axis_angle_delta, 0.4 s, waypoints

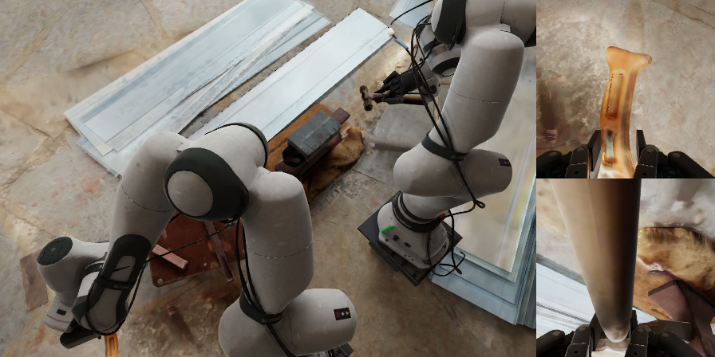R 385 -575 200, 47 45 -76, -73 68 -5, 33. L 304 601 219, -28 24 -93, 25 95 17, 40. Camera -11 314 1221, 35 -30 -89, -64 -77 1

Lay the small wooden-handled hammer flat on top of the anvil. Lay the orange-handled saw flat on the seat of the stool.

right position: 2.3 7.8 7.3; rotation: 0.01 -0.14 0.99 14.7; gripper: 0.0
left position: 4.7 -7.4 6.5; rotation: 0.24 0.05 0.97 6.8; gripper: 0.0
